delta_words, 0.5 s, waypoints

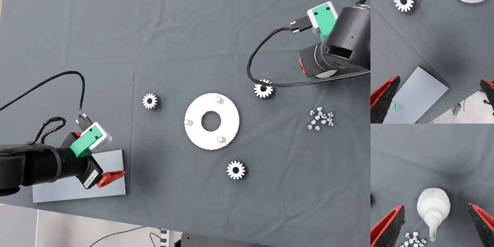R 53 640 177, -6 98 20, 96 0 28, 77. L -403 551 -15, 10 99 7, 70 -2 -72, 98. Camera 703, -36 93 9, 93 36 0

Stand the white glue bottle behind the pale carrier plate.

R left 1 down 14 near 2 tipaway 0 close 41
